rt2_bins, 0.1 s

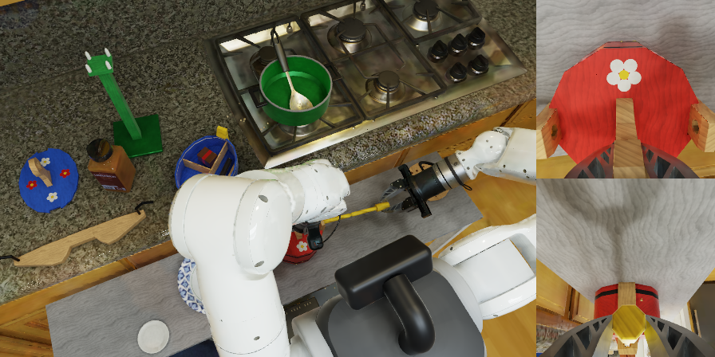R 259 -269 -14, 13 78 -61, -99 17 0, 18. L 297 -30 14, 15 -2 -99, 17 99 1, 14. Camera 1 194 977, 42 -20 -89, -43 -90 0

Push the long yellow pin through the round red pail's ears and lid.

0 128 131 128 128 128 128 251 128 128 128 128 128 128 255
